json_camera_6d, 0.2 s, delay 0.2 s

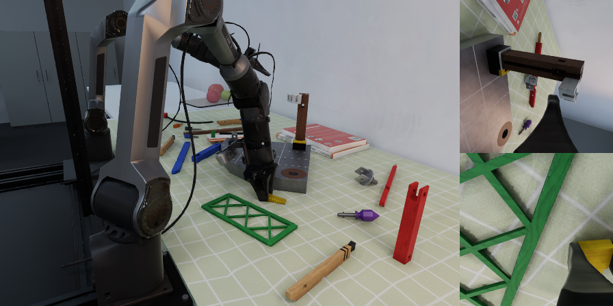R 79 91 692, 17 94 29, 44 -33 83, 24. L 100 -217 930, 85 50 -15, 39 -80 -46, 46. Camera 337, 0 -94 -34
{"right": {"position": [0.079, 0.091, 0.692], "rotation": [-0.881, 0.014, 0.473, 0.442, -0.334, 0.833], "gripper": 0.024}, "left": {"position": [0.100, -0.217, 0.930], "rotation": [0.346, -0.331, 0.878, 0.392, -0.799, -0.456], "gripper": 0.046}}

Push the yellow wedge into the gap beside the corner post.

{"right": {"position": [0.079, 0.064, 0.684], "rotation": [-0.881, 0.014, 0.473, 0.441, -0.334, 0.833], "gripper": 0.000}, "left": {"position": [0.104, -0.201, 0.934], "rotation": [0.263, -0.276, 0.924, 0.457, -0.808, -0.371], "gripper": 0.030}}
